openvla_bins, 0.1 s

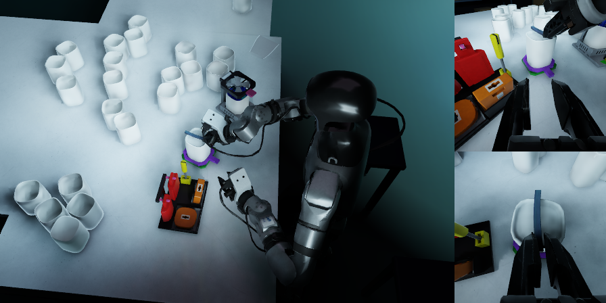R -68 -42 1215, -70 13 70, 38 -76 52, 9. L -7 76 1142, -56 -51 66, 82 -47 33, 27. Camera 1090, 0 -56 -83

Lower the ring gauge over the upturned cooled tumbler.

128 128 128 128 128 128 0 128 128 128 128 128 128 87
